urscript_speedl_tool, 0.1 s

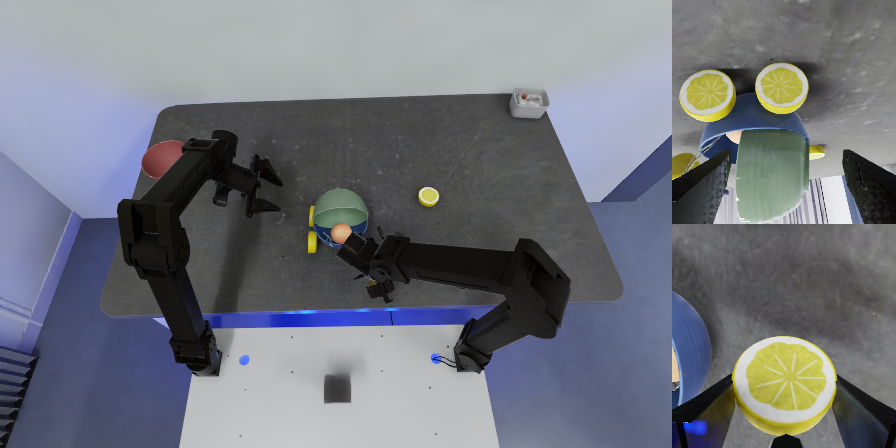R 60 846 371, -6 92 40, 38 39 -84, 57. L -167 779 546, 67 74 7, 2 -10 99, 69. Camera 920, -2 86 51, 100 2 0

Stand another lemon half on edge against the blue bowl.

speedl(in_tool([0.137, -0.068, 0.038, -0.40, -0.49, 0.70]), a=5) # right
rq_move(120) # right
speedl(in_tool([0.000, 0.000, 0.000, 0.00, 0.00, 0.00]), a=5) # left
rq_move(55) # left
